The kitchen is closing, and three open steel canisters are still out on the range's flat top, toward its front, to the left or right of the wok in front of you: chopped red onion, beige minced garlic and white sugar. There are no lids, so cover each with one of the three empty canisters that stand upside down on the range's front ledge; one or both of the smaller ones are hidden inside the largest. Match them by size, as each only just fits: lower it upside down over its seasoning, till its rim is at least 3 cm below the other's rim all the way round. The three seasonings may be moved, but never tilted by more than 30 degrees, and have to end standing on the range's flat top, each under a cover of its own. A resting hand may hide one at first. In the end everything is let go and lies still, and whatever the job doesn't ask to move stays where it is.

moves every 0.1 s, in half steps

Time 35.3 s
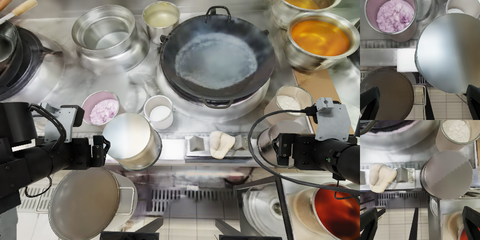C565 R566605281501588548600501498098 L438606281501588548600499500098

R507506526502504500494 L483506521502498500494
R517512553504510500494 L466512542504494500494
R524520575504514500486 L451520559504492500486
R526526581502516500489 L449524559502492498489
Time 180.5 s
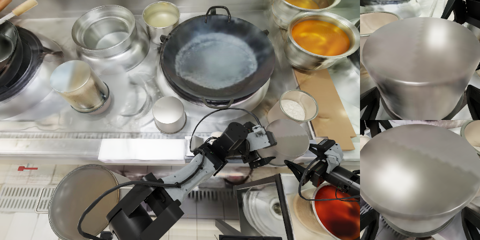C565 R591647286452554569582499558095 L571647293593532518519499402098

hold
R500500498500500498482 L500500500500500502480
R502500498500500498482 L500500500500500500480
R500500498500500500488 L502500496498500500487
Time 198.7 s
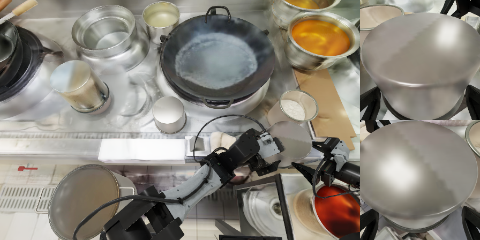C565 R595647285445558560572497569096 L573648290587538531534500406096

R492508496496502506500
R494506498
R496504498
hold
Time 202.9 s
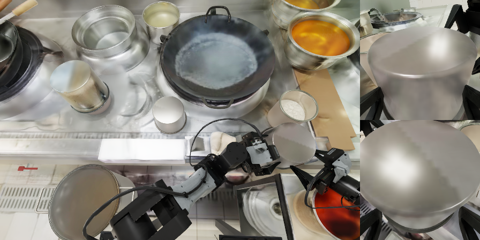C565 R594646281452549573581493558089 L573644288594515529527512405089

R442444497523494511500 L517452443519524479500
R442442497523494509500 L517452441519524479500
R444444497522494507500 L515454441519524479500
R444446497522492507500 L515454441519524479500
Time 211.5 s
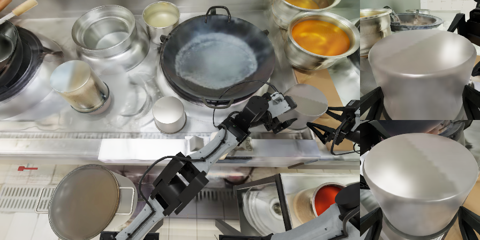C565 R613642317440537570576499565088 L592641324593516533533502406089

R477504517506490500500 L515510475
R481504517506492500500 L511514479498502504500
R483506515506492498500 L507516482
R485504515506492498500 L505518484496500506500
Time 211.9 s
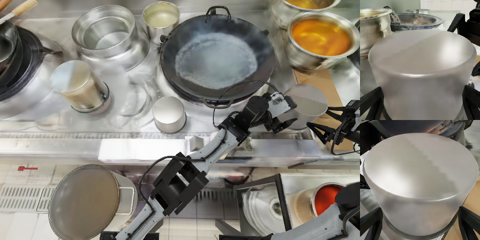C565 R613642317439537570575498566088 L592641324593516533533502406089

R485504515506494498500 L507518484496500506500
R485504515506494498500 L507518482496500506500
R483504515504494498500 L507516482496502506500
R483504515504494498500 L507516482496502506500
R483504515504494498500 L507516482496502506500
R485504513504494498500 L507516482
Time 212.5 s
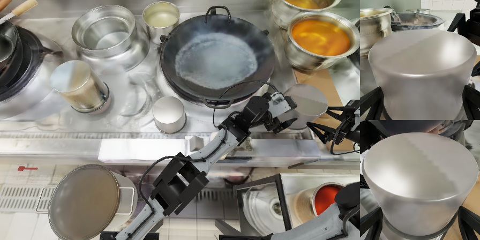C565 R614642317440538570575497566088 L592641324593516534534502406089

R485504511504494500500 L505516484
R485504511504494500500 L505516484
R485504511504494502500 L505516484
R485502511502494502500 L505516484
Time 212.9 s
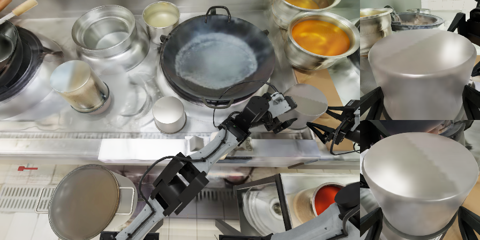C565 R614642318440538570575496566088 L592641324593516534534502406089

R485502511 L505516484
R485502511 L505516482
R485502511 L505514482
R485502511 L505516482
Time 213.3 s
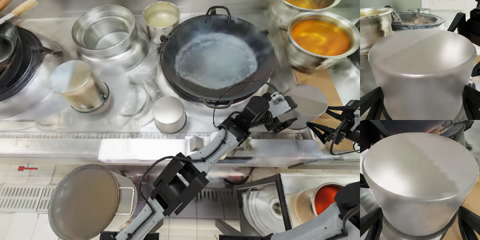C565 R614642318439537570575496567088 L592641324593516534534502406089

R484502509 L505516484
R484502509 L505514484
R484502509 L505514484
R486502509 L507514486
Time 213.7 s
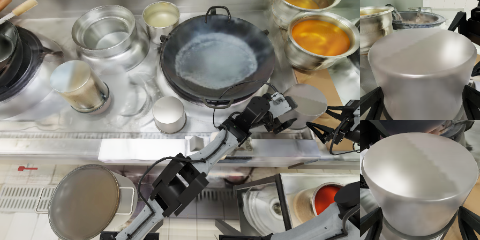C565 R613642318439537570574496567088 L592641324592517535535502407089

R486502509 L507514486
R486502509 L507512486
R486502509 L507512488
R486502509 L507512488
R486502509 L507512488
R486502509 L507510488
R486502509 L505510488
R486502509 L507510488
R486502509 L507510488
R486502509 L507510488
R486502509 L507510488
R486502509 L507510488
R486502509 L507510488
R486508509 L507516488
R486512509 L507522488
R486518509 L505528488
R486524509 L507534488
R486526509 L507536488
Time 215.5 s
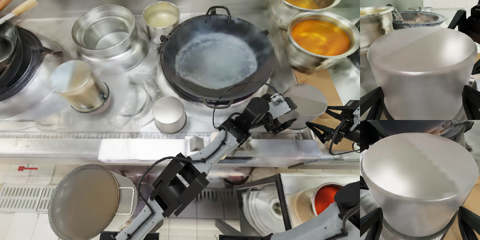C565 R613642318439536570574495567087 L591642324592517536536503407088

R486528507 L507534488496506500500
R486526505 L507534488496506500500
R486526505 L507532488494506500500
R486526505 L507532488494506500500
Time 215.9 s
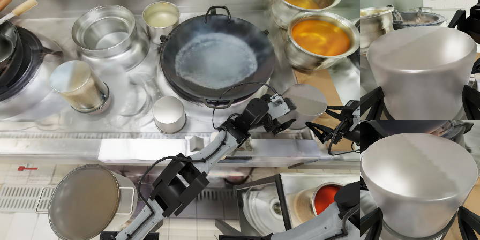C565 R613643318439535571574494567087 L591642324592516536536504407088

R486526505 L509532487494506502500
R486526505494498502500 L509532487494506502500
R486526505494498502500 L509530487494506502500
R486524503494498502500 L509530487494506502500
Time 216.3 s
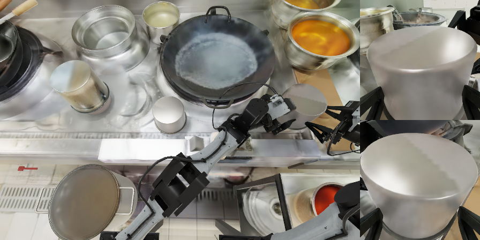C565 R613643319439534571574493567087 L591642324592516536536504407088

R486522503492498500500 L509530487494506502500
R486522503490498501500 L509530487494506502500
R486524503490496501500 L509530487494506500500
R486522503490498499500 L509530487494506502500
R488522503490498499500 L509530487494506502500
R486524503490498499500 L509528487494506500500
R486522503490496499500 L507528488494506500500
R486522501490496499500 L509530487494506502500
R488522503490498499500 L509528487494506502500
R488522503490498499500 L509528487494506502500
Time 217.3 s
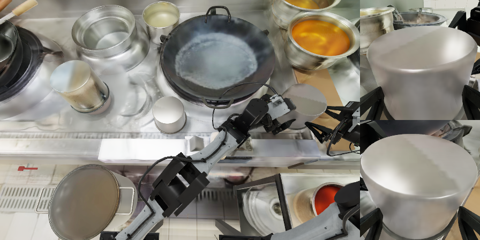C565 R613643319439533572574493567087 L591642324592516536536504407088

R496510498494498500514 L500512492496504500514
R506496494500500500511 L492498496500500500511
R513494489500500500506 L484494495500500500506
R523492485 L474480495
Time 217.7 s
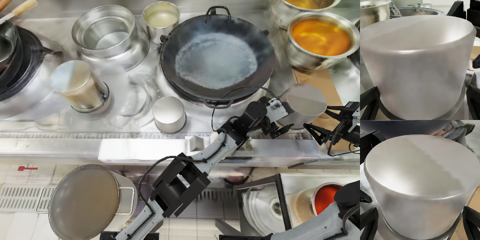C565 R612643318437533570574497567098 L590647322592519535535503406098

R531474476502504494500 L467446488
R538460470503510490500 L463414486504498492500
R544434462501516486500 L463370486507492490500
R542436466501516486500 L468352510513488483500
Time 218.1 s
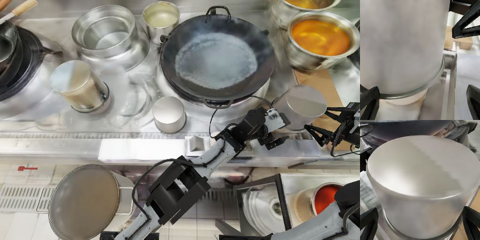C565 R612642316436533569574499568098 L589652312592528528530499405099

R536438468501514486500 L470344536519484479500
R537448472503512488500 L467360554519482479500
R540434460499518488500 L457348548519476481500
R540438462499518488500 L457352550517476481500
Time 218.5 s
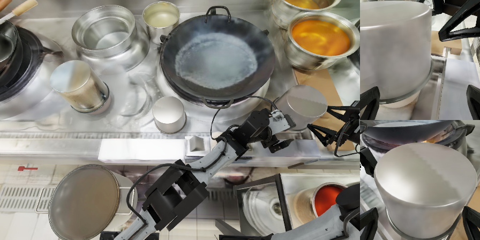C565 R612638315438535570575499567098 L589648308593527526528498404099

R538440464499516488500 L459352556519474481500
R536452470501514488500 L458364568519474481500
R537464474501512490500 L454384575517472483500
R536442464499518490500 L449364561517468483500
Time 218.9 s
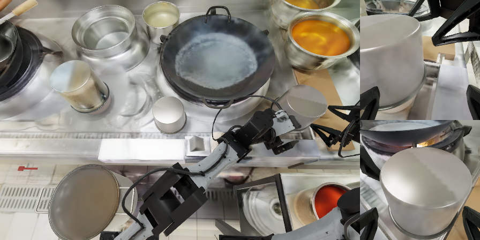C565 R613635313440536571576499565098 L590643306593526526527499404099

R536440464501518488500 L449364561517468483500
R530446468501516490500 L457372554515472485500
R522442469502516492500 L458376540513472487500
R520450467498518494500 L460394532509472489500
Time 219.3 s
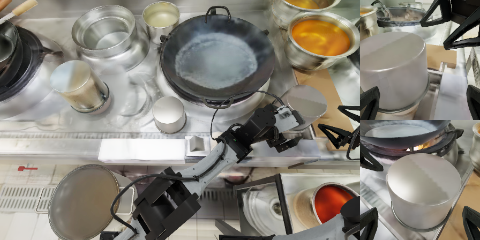C565 R614629310444538574579497561098 L587635306592524531532501405099

R522446465496520492500 L459388524511470487500
R522454471498516492500 L463396528513474487500
R521468479498512494500 L464410538511476489500
R523482483500510494500 L465428548509478489500
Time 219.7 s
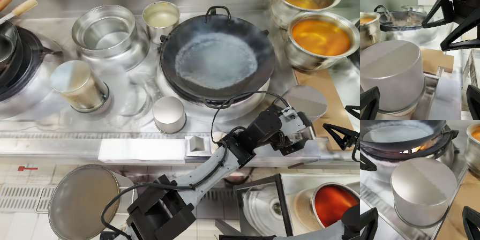C565 R614624308448540576582497558098 L587629303592523533534501406099

R523486485500510494500 L465434550509478489500
R521486485500508494500 L465432550509478489500
R521482483502508494500 L465432550509478489500
R517480485502506494500 L472436540509482489500
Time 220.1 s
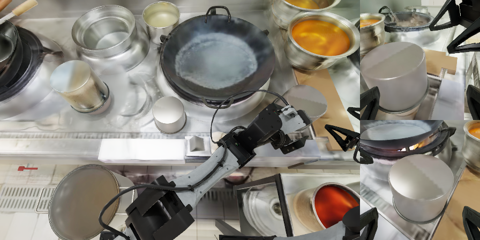C565 R616624307450541577583497556098 L586626305590521537538502407099

R510482491502504496500 L476448535508486492500
R504490498 L483468527506492494500
R502496502 L495486514
L502492504
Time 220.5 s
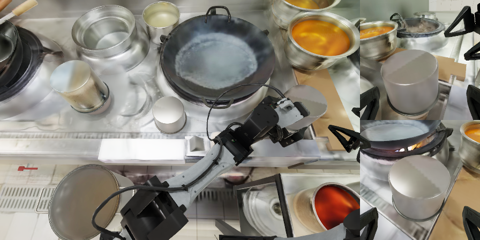C565 R617623306452541577584496554098 L583622309589518543543503410099

L506494498
L506494498
L506494498
L504496498
L504500498
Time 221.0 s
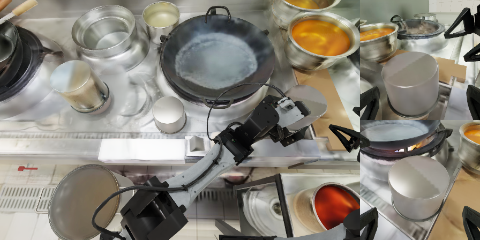C565 R617622306452541577584495554098 L583621309589517543543504410099

L504504498
L502504500
L502504500
L502506498
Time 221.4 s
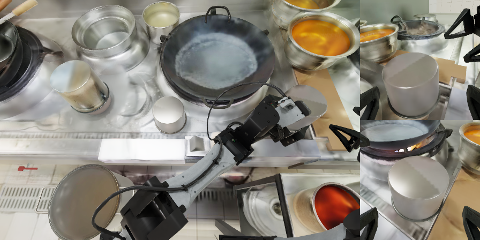C565 R617622306452541577584495554098 L583620309589516543543504410099

L502506498
L502506500
L502506498
L502506498
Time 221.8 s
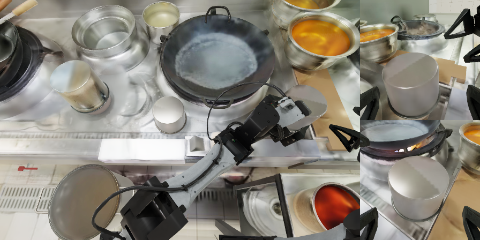C565 R617622306452541577584495554098 L583620309589516543543504410099

L502506500
L502506500
L502506500
L502506500
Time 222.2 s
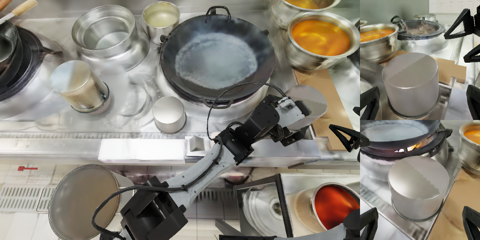C565 R617622306452541577584495554098 L583620309589516543543504410099

L502506500
L502506500
L502506500
L500506500
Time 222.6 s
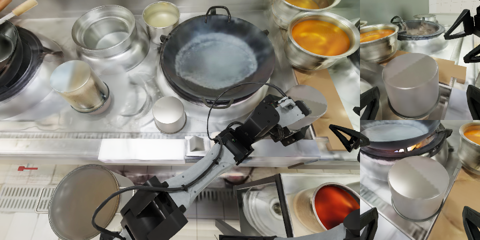C565 R617622306452541577584495554098 L583620309589516543543504410099

done
